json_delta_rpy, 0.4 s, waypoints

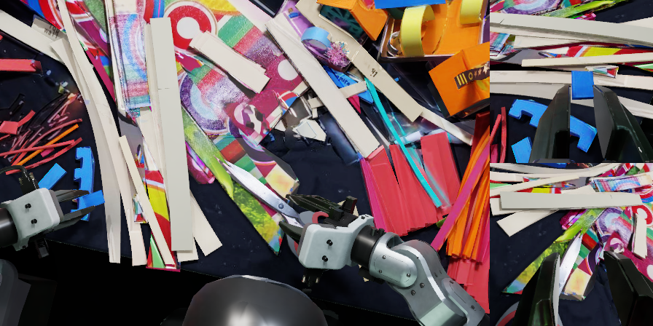R 216 -9 124, 23 85 -47, 92 -3 39, 33. L 168 271 75, 52 -65 -55, -82 -55 -13, 17. Camera 105 26 953, 19 5 -98, 23 -97 0

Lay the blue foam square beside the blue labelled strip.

{"right": {"position": {"x": 0.0, "y": -0.1, "z": -0.1}, "rotation": {"roll": -0.1, "pitch": 0.1, "yaw": -0.1}, "grip": 0.41}, "left": {"position": {"x": -30.4, "y": 47.5, "z": -18.3}, "rotation": {"roll": -1.2, "pitch": 3.5, "yaw": 12.8}, "grip": 0.00}}
